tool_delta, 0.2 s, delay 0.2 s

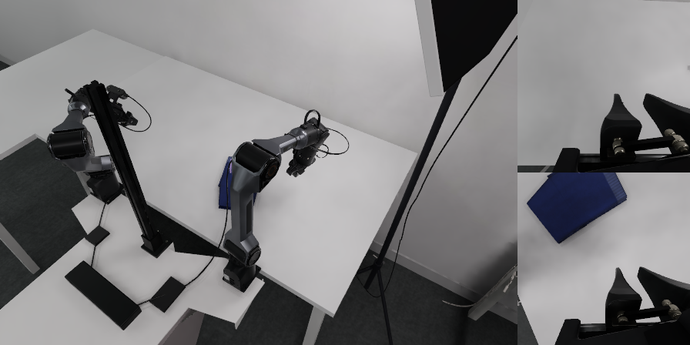R 141 864 833, -11 96 25, 68 -11 72, 32. L -470 842 1065, 35 77 53, 84 -1 -55, 41. Camera 1002, 1 73 69, 100 -1 0

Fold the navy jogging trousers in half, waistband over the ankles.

R456494478494500513501 L500500500
